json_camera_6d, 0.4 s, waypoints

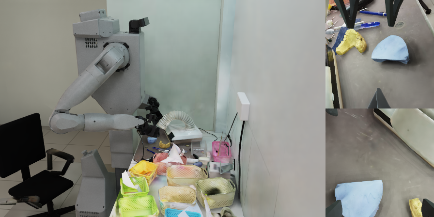R -59 164 1921, 37 38 85, 88 16 -45, 74. L -57 112 2045, 3 71 -71, -91 31 27, 0. Camera 883, 0 -94 -34
{"right": {"position": [-0.059, 0.164, 1.921], "rotation": [0.311, -0.909, 0.276, 0.876, 0.162, -0.454], "gripper": 0.074}, "left": {"position": [-0.057, 0.112, 2.045], "rotation": [-0.409, -0.635, -0.655, -0.912, 0.311, 0.268], "gripper": 0.000}}

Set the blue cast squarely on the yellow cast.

{"right": {"position": [-0.086, 0.185, 1.939], "rotation": [0.341, -0.930, 0.135, 0.790, 0.207, -0.577], "gripper": 0.075}, "left": {"position": [-0.057, 0.112, 2.045], "rotation": [-0.410, -0.635, -0.655, -0.911, 0.310, 0.270], "gripper": 0.000}}
